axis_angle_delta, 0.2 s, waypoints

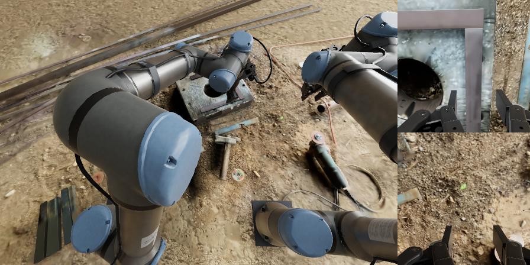R 473 -452 231, 0 0 -100, -2 -100 0, 49. L 544 -126 129, 1 1 -100, -93 -38 -1, 48. Camera 77 -7 820, 37 1 -93, 2 -100 -1

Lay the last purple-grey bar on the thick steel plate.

right position: 0.0 0.0 0.0; rotation: -0.08 -0.85 -0.53 0.1; gripper: 4.9
left position: 0.0 0.0 0.2; rotation: -0.38 -0.70 -0.60 0.1; gripper: 4.8
